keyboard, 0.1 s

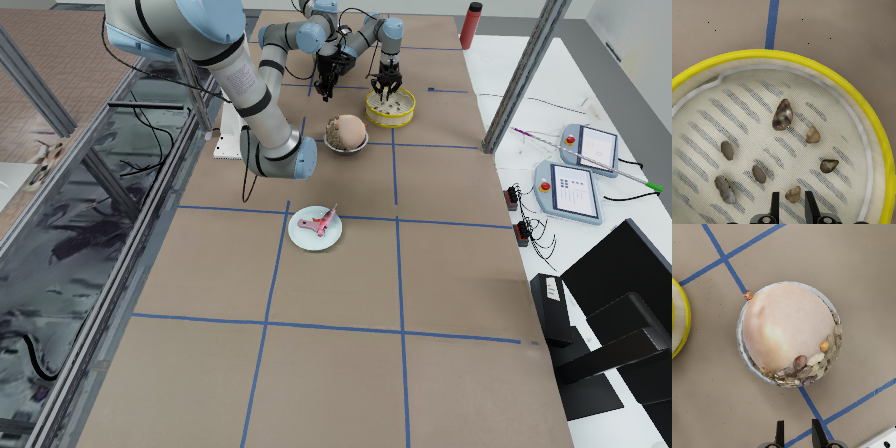R -32 784 1151, 0 100 0, -56 0 -83, 27. L 217 928 1353, 0 100 0, -100 0 -4, 25. Camera 995, 0 82 58, 100 0 0

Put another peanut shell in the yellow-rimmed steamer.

-
